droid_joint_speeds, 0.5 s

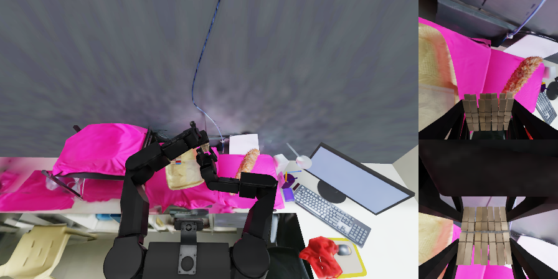R joints -71 23 92 -103 -24 -62 52, 560 -41 436, 98 12 -17, 18 -89 41, 55. L joints 90 -8 -75 70 117 71 -47, 594 -25 456, 36 -32 -88, 19 -90 40, 55. Camera -74 -65 1305, 63 0 -77, 1 -100 1

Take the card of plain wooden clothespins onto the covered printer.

[0.00, 0.00, 0.00, 0.00, 0.00, 0.00, -0.02, 0.59, 0.00, 0.00, 0.00, 0.00, 0.00, 0.00, 0.00, 0.20]
